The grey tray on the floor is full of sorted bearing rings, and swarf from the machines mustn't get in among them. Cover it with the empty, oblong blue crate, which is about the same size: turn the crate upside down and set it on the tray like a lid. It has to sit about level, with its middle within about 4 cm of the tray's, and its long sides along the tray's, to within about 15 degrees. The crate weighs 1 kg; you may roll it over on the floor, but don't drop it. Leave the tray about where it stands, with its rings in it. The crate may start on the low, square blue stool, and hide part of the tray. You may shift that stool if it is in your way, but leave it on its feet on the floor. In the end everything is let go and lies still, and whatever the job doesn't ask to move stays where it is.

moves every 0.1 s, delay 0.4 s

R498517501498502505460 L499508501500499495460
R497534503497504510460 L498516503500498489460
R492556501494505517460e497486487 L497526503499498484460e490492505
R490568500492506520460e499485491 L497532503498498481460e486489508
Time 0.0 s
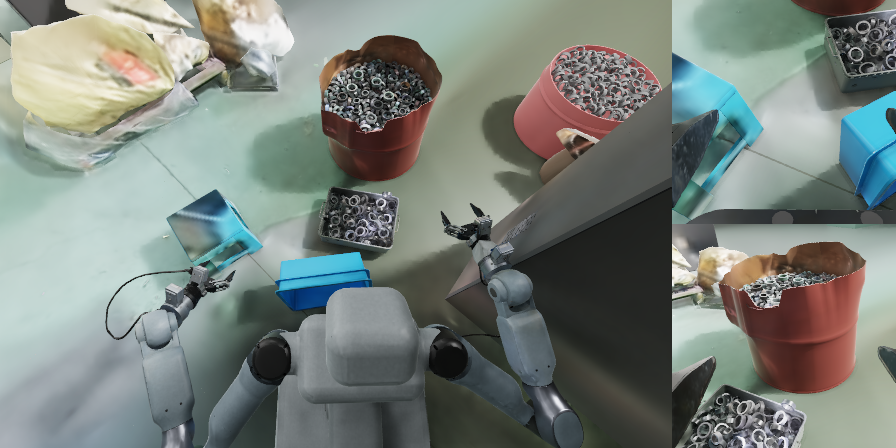C567 R599720359475525594597499526102e641732207 L402761322530558576593499463101e411728181

R487577495488507521460 L497541500495498480460
R485574493488507521460 L499542499495498481460
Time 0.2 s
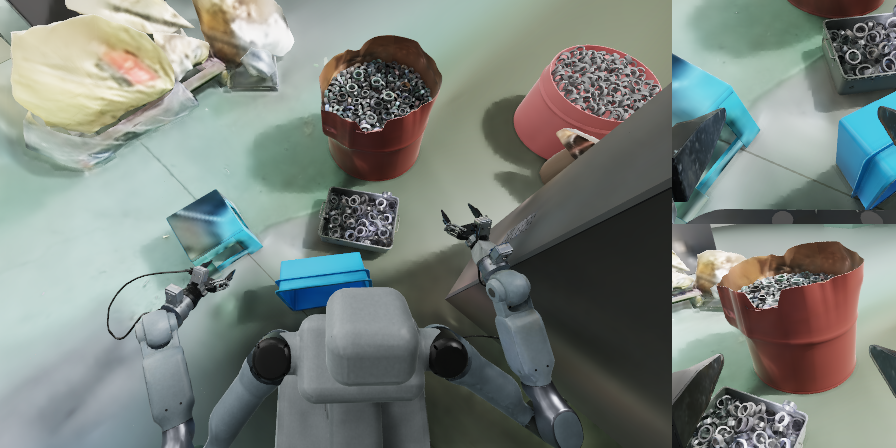C567 R599723360476524594597504523084e641732206 L402762322532557576593495464084e411728181

R481572491488506521466 L502541499495499482465
R480572489487506520479 L504542499494500482478e481497518
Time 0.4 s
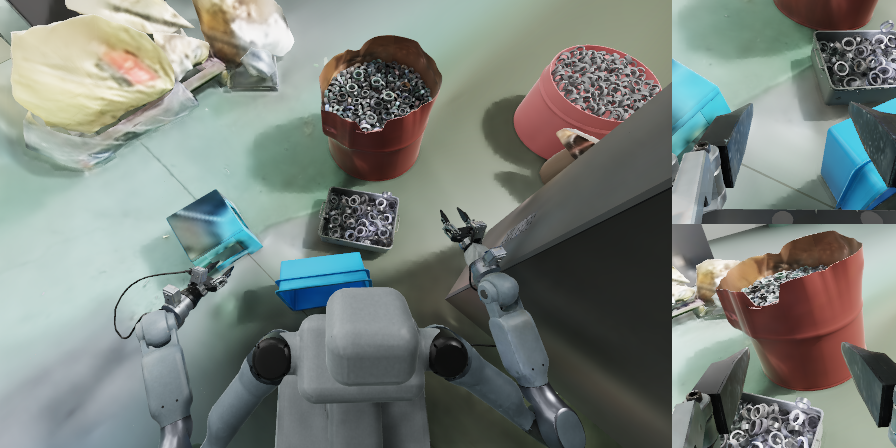C567 R597733361477523595597516519056e640730204 L402767324538552576592484465056e409728183

R479570486485506519493 L506543498493500483492e478495521
R477568484485506519500 L508547495492501485500
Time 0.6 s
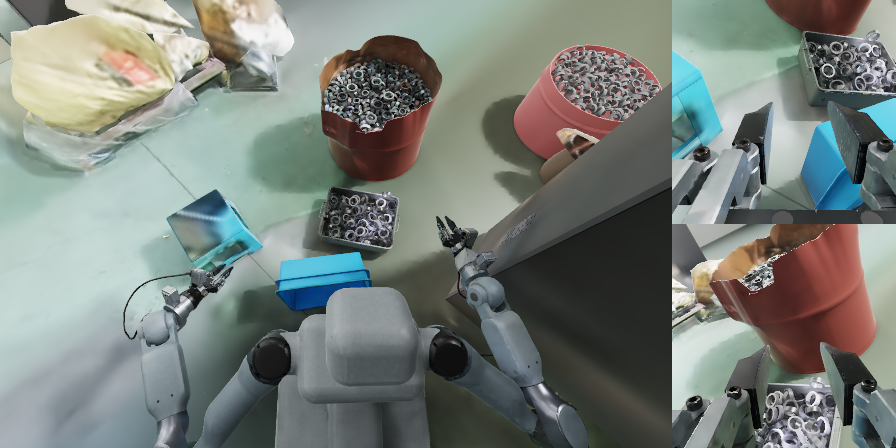C567 R596744360478526594595528514035e640728203 L402773323543550575590473466035e407727184

R474565482484506518500 L510548493491502486500
R473566479482506518500 L512547495491502486500
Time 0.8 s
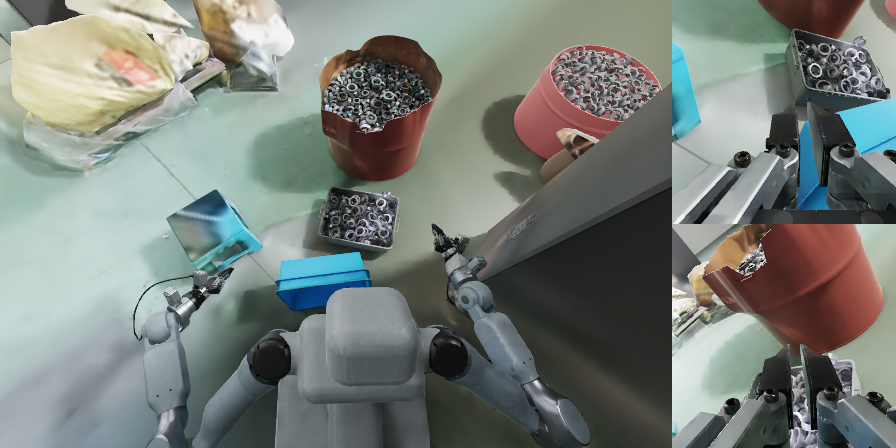C567 R592761358479531593588546505004e642728205 L403782324551545573585458468004e403728188

R471562478480505516500 L514548494490502488500
R471561478478505515500 L516549493490503490500
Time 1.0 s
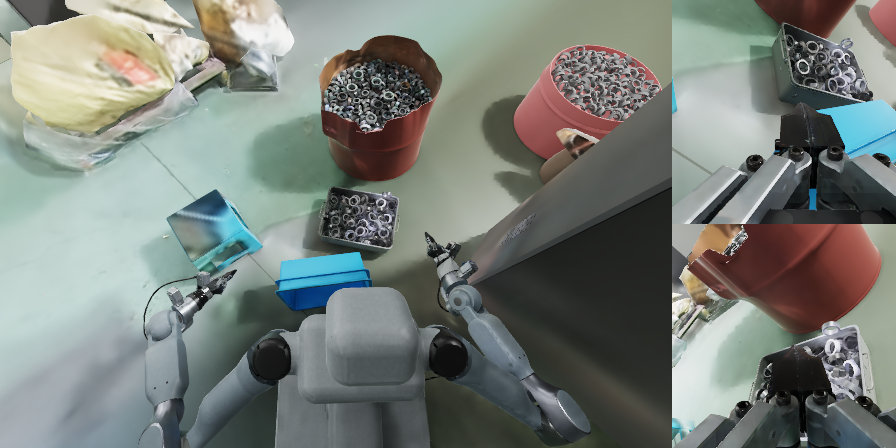C567 R588774356478537590581558496000e643728208 L405790323556543571579447470000e399727193

R470555479478505514500 L518547494490503491500
R471552480477506513500 L518546494490503492500e486510531
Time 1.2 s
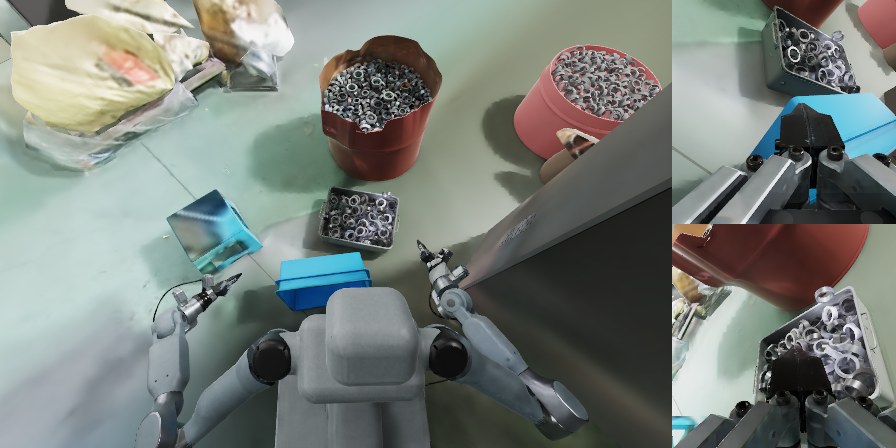C567 R583788352477544587572568485000e645730212 L408800322562541567573437472000e395729198

R471548482476505511500 L519544494490504494500e488511530
R472544484476504510500 L519544494490505496500
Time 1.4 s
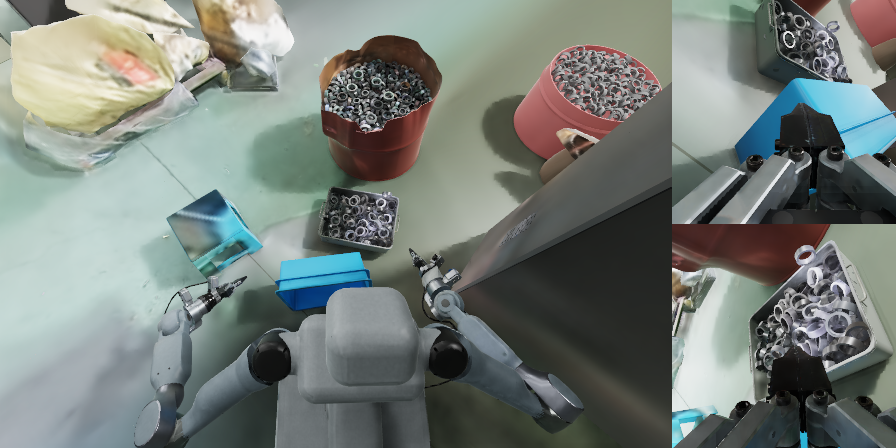C567 R579797349476551582565572475000e645732215 L410807321565541564568432474000e393730201

R474540488476504509500 L520540496491504497500
R476538491475504509500 L519537499492504497500
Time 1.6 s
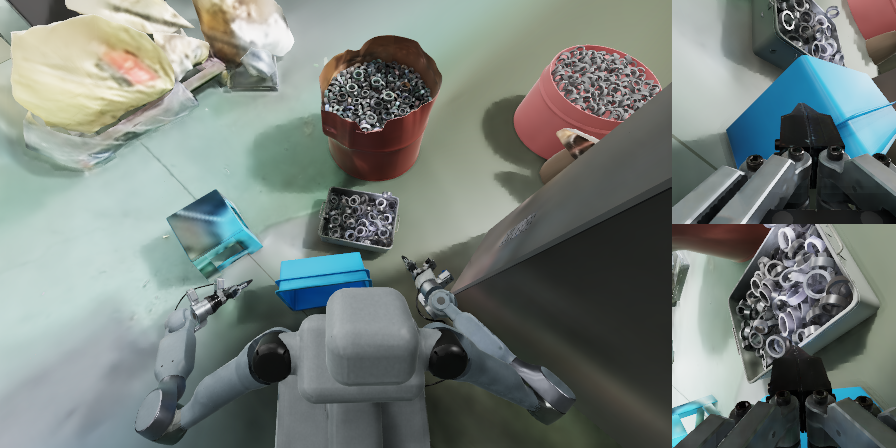C567 R571812343472564572554572456000e645739219 L415818320570541559562425479000e390733208

R478535495475504508500 L518535500493505498500
R481534498475504506500 L518533501493505499500
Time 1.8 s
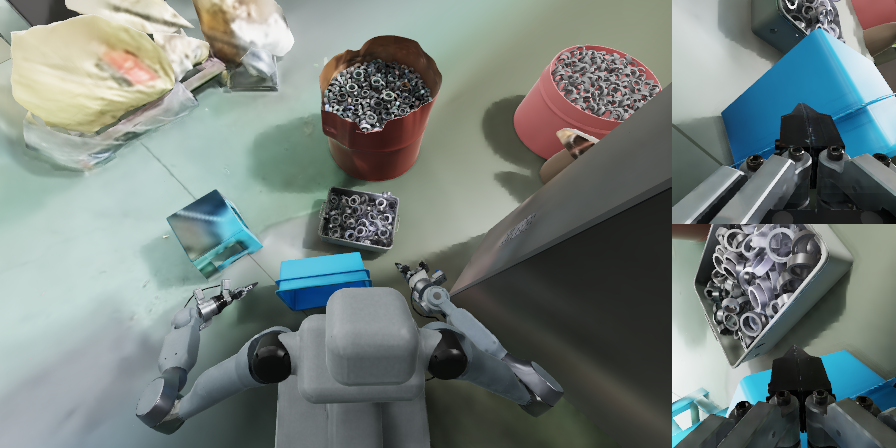C567 R566822339469574560546567442000e643747223 L419827318573542554559421482000e388735214

R482533501474503506500 L517530503494505500500
R484532504474503506500 L517528504494505501500e502516522
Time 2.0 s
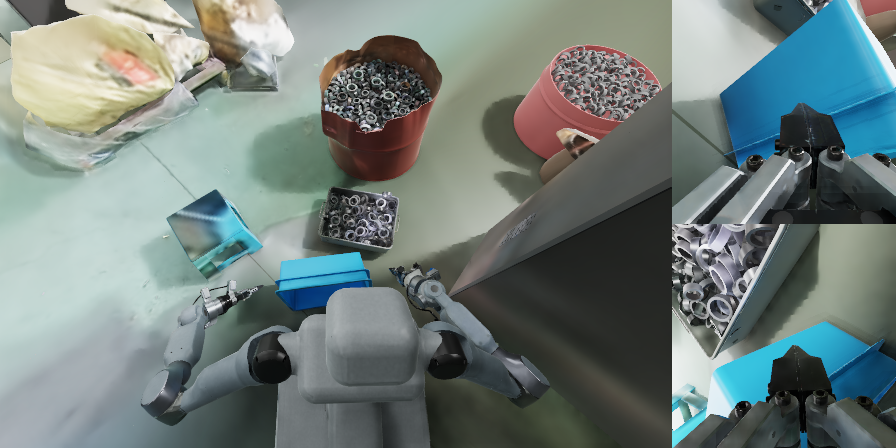C567 R562829336466580550542560432000e640753226 L422833318575544550557419485000e388738217

R489528507477503505500 L514524505495504501500e500512522
R491524507479503504500 L512521505496505501500
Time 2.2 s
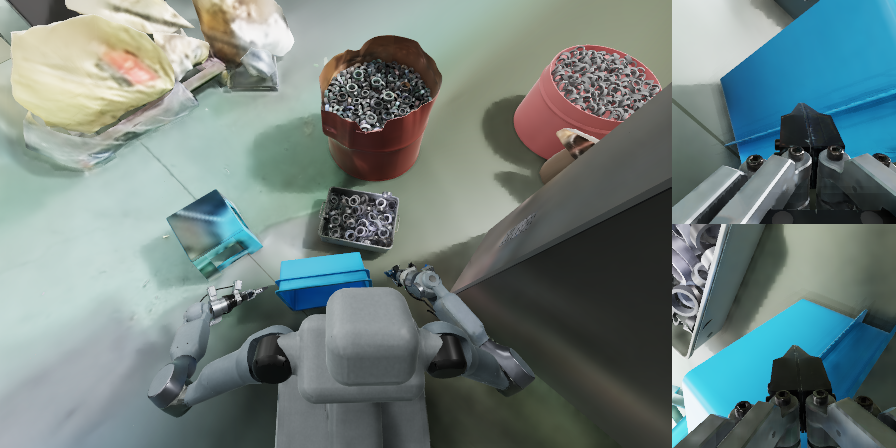C567 R556838333461587532535545418000e635763233 L426842317578546543555418488000e389744222

R495519508483503503500 L508517504497504501500
R496516508486502503500 L508512505498503500500
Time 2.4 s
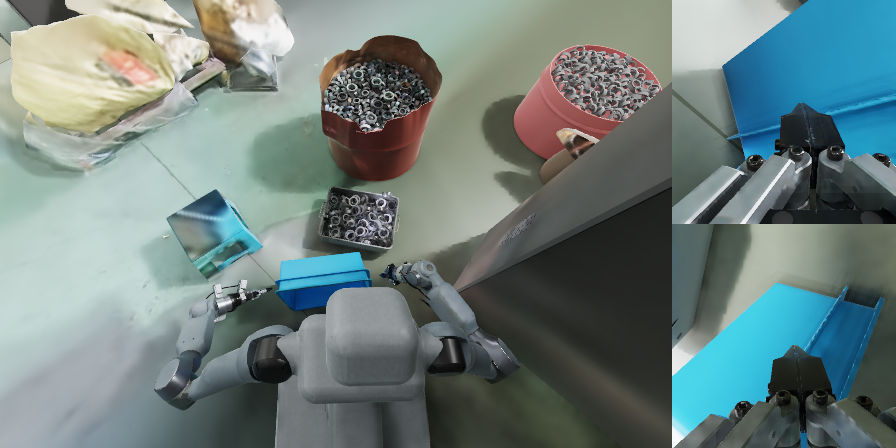C567 R552844332457589515532530410000e629771242 L430848317579548538555417489000e389748226

R499510505493501501500 L504506503
R500504503 L501502502e497497506
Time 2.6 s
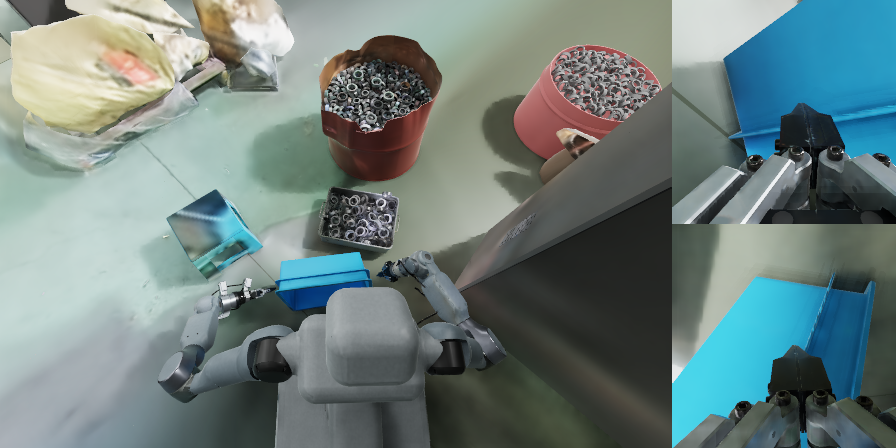C567 R549850333454589501529516406000e624776250 L433852318580550534556418490000e390751230

Le496495503
L499501499
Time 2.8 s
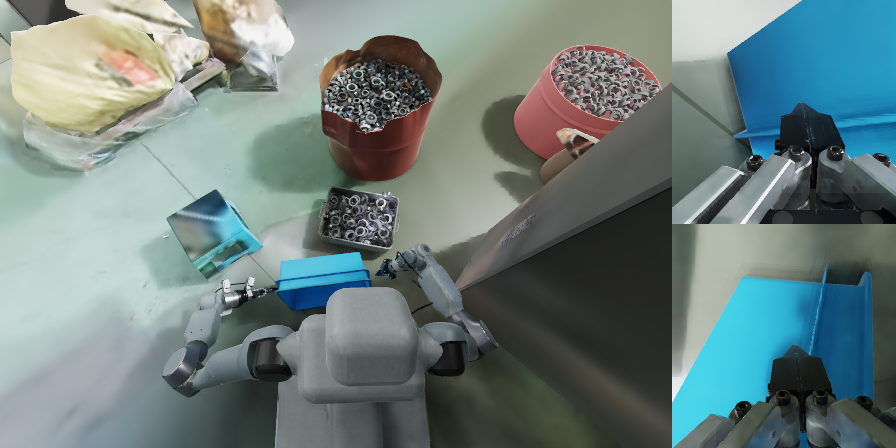C567 R548853334452587492527506404000e620779256 L434855319580551531556418490000e391753233

hold
hold
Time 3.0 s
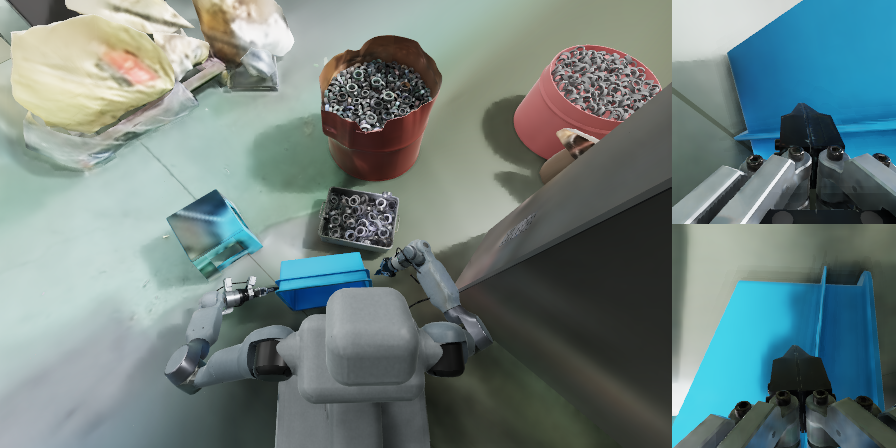C567 R548855335451587489527503404000e619780259 L435856319581551530556417490000e391754234

hold
R489503502500500502500 L507499504499500501500
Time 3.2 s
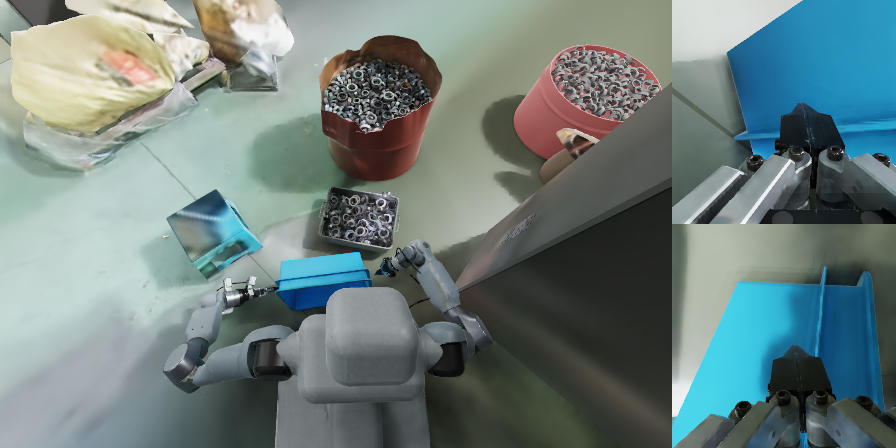C567 R548855335451587489527502404000e619780259 L435856319581551530556417490000e390753235

R479506504500500503500 L513497507499499502500
R477505501 L519495507
R482502499 L519497503e496495502
R483499497 L518497502e495493504
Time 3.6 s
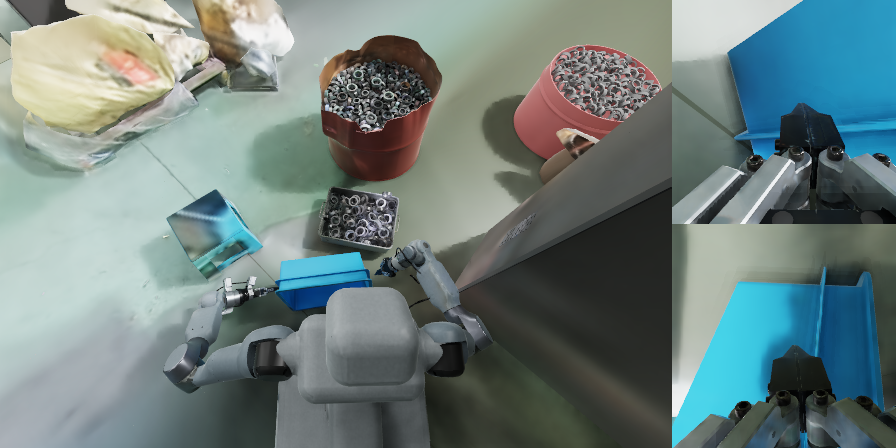C567 R548855335451587489527503404000e618780259 L435857319580552529556418491000e390753235

R481496497 L517497499
R482495497e500499504 L515494500
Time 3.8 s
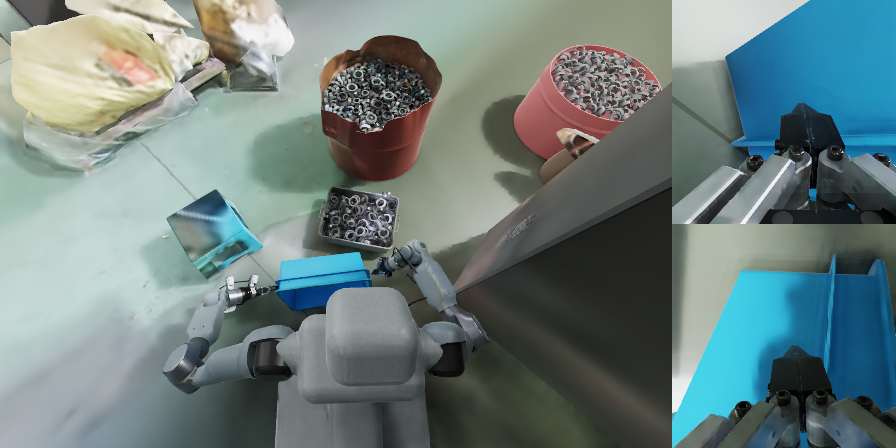C567 R543856335450586489527503404000e616781260 L438856321579553530558419491000e390753235

R479493495e501499505 L516492501
R480487495503498504500 L517486503503501497500e495492502
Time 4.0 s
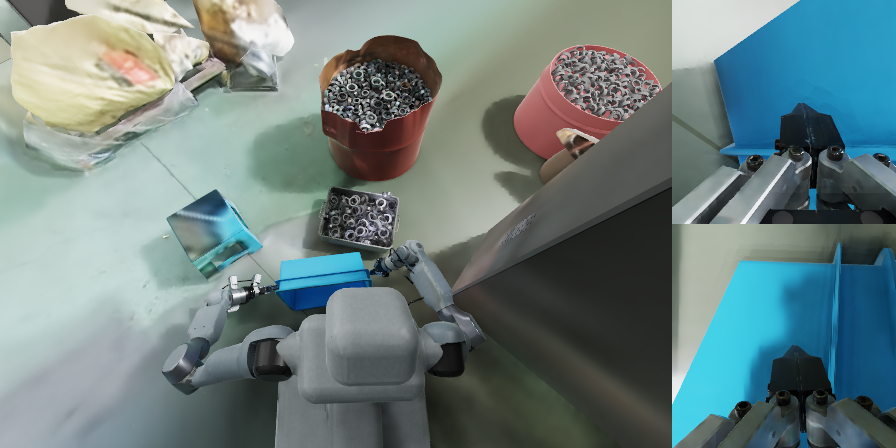C567 R540857335450586489526503404000e614782260 L441855322579553530557419492000e390752235

R480482495506498507500 L519480506507500495500e495491502
R483476495509499508500 L522474507511502492500
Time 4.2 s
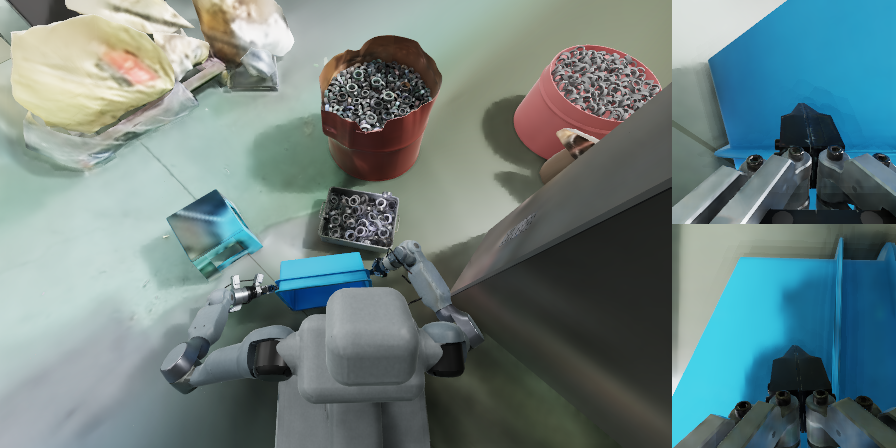C567 R539857335451587489526502403000e613783261 L443856322578554530559419492000e389751235

R486472496511500509500 L525470507513503491500
R487468495514499509500 L524467506515506491500
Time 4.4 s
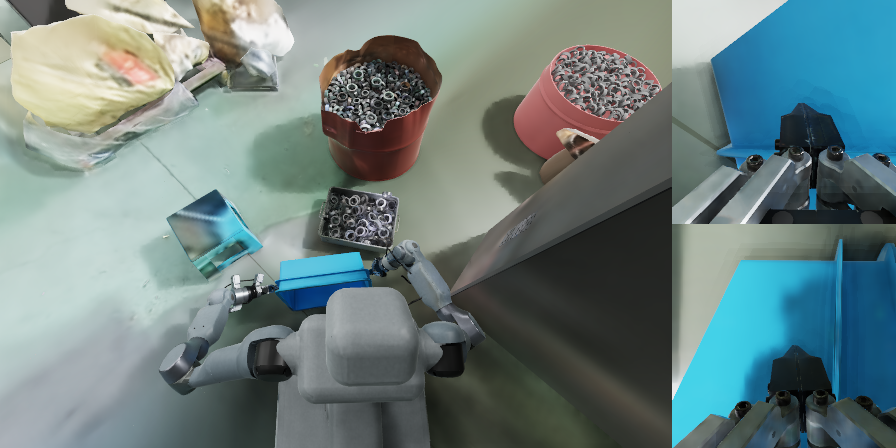C567 R539856336452587490525503403000e614782261 L442856322577556531560421492000e388750235

R487465494515499510500 L523464507516508493500
R485474493509498508500e501499475 L521472506511506493500
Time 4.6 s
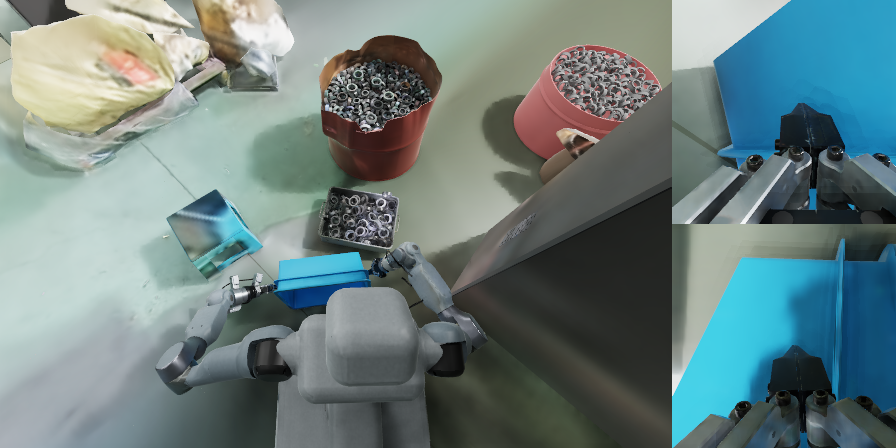C567 R538854336451587495525508403000e616781258 L442854324577554534561421488000e387748235

R482484492502497506500e493505489 L519481503505503494500
R481489495500498505500 L518487500502502495500
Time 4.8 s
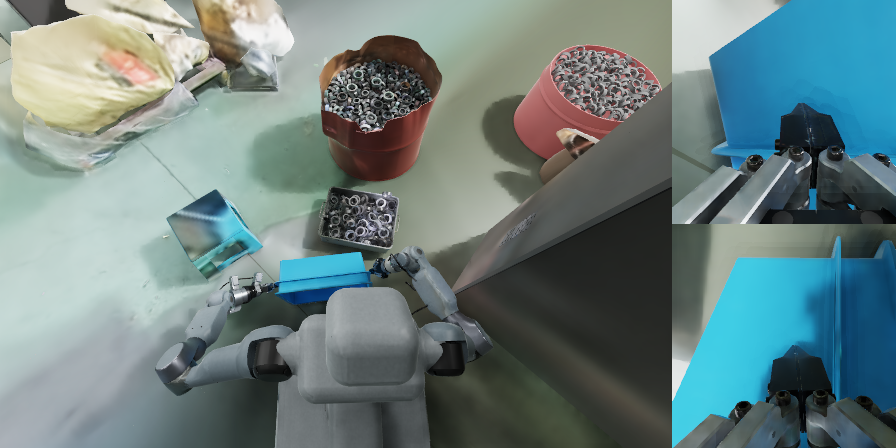C567 R539851337449586503523517404000e619780253 L443850325579549537558421480000e387747235

R480490496501498505500 L518489500501502495500
R481490496501498504500 L518488500501502495500
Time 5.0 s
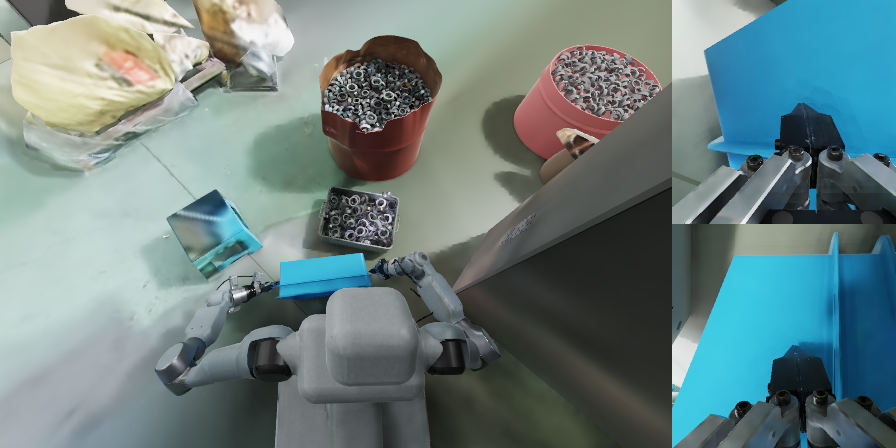C567 R541846336446584511522527406000e622778247 L444846326581545538556422471000e387747235

R481490496501498505500 L518488500502502495500
R480490495500498505500 L517488500502502495500
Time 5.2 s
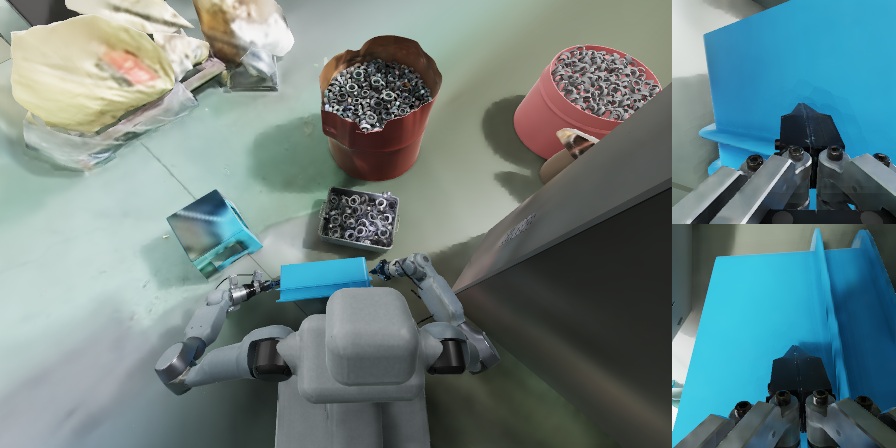C567 R541846336446583511522527406000e621778245 L444845327582544538555423469000e387747235

R481490495500498505500 L517489499502502495500
R481491495500498505500 L517489499501502495500
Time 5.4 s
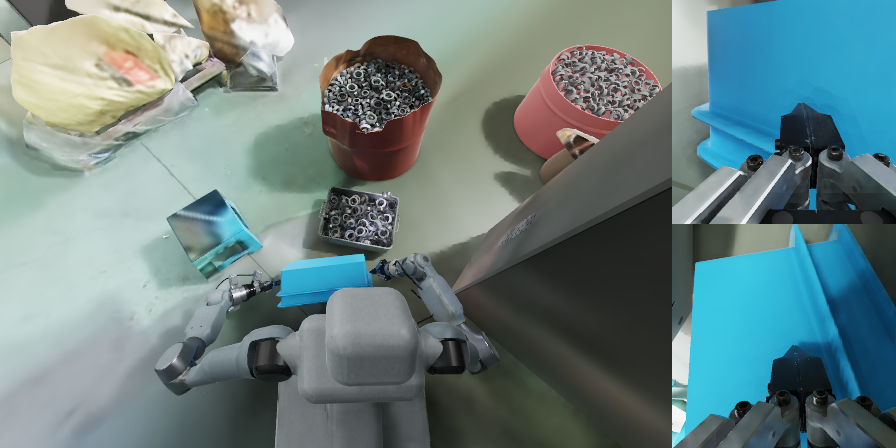C567 R541846336446583512522527406000e621778245 L444845326582544538556423470000e387747235

R482491496501498504500 L517489499501502495500
R482491496501498504500 L518489499501502495500
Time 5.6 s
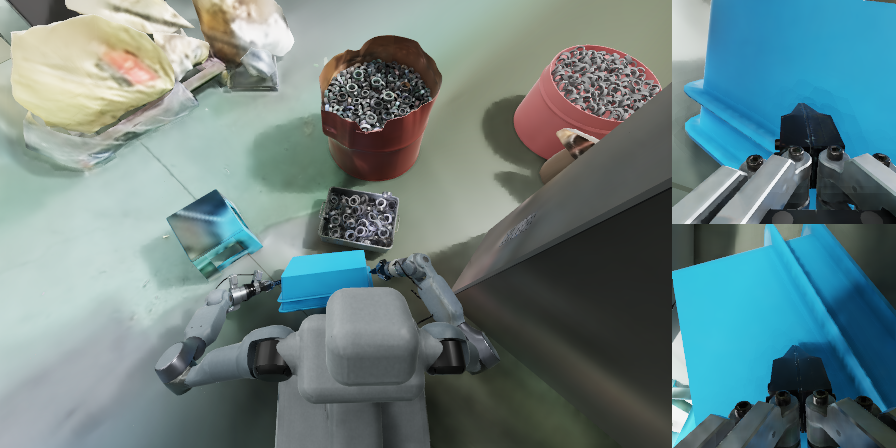C567 R541845336446583512522528406000e621778245 L444845327582544538556423469000e387747235

R482491495500498504500 L517489500502501495500
R483492495500498504500 L516489500502501495500
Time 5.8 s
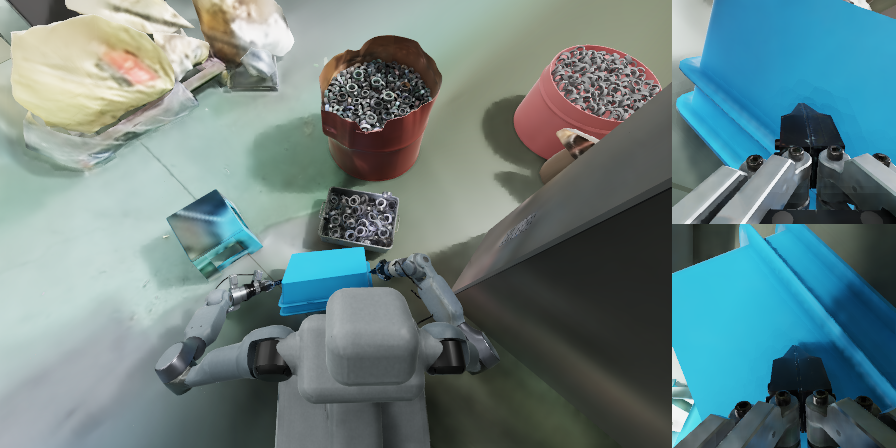C567 R540845336446583512522527406000e621778245 L444845327582544538555423469000e387747235

R484492496500498504500 L515489500501501496500
R480489495500497505500 L509494500
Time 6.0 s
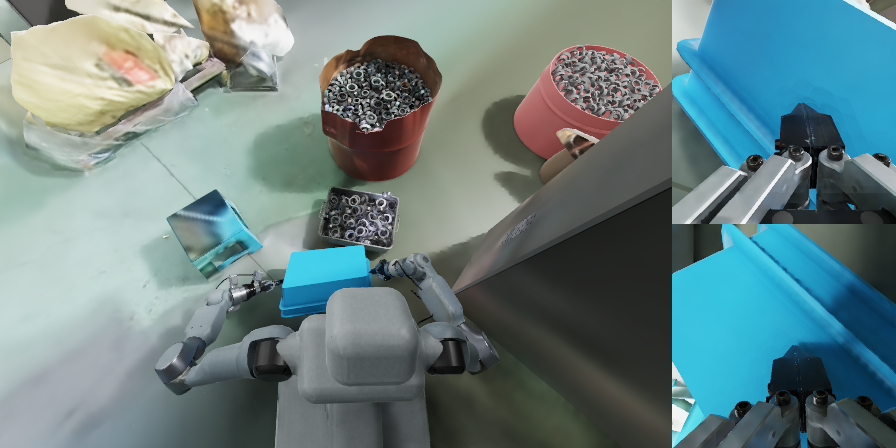C567 R540845336446583512522528407000e621778245 L445845326582543538555422469000e387747235

R487493497501498503500 L502499499
hold
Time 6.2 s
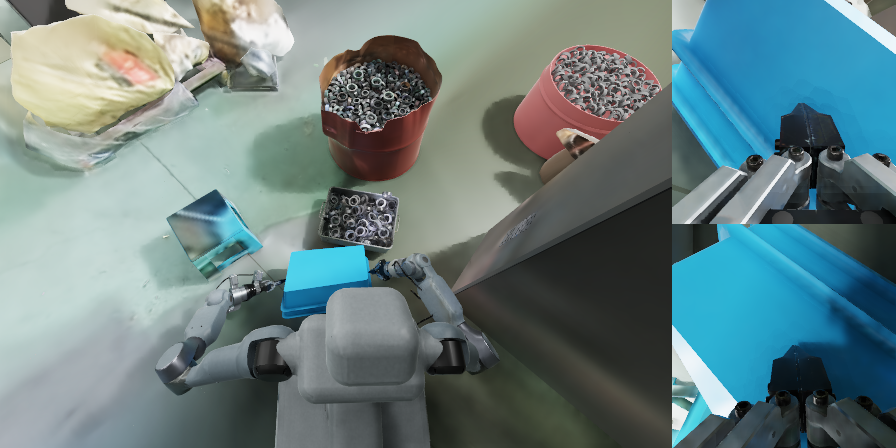C567 R540845336446583512522528406000e621779245 L446844326583542538554422469000e387747235

hold
hold
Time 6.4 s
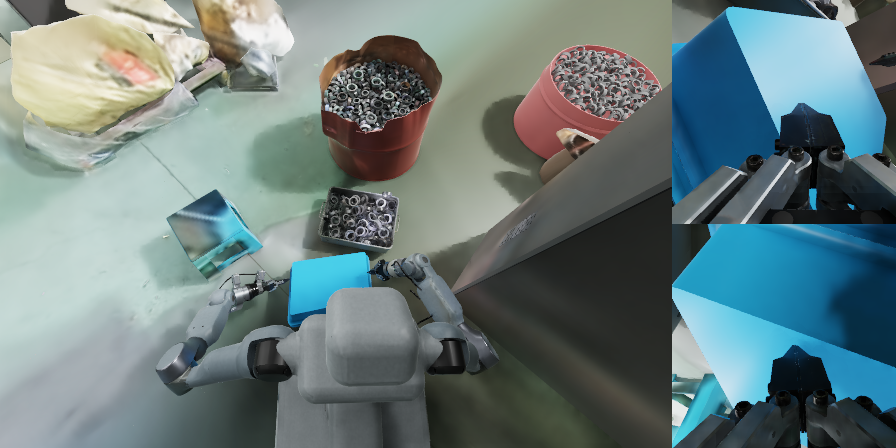C567 R537844335443582511522528407000e620779245 L449842327584539537551421467000e387748235

hold
R506490504504500500500 L493491506498497500500
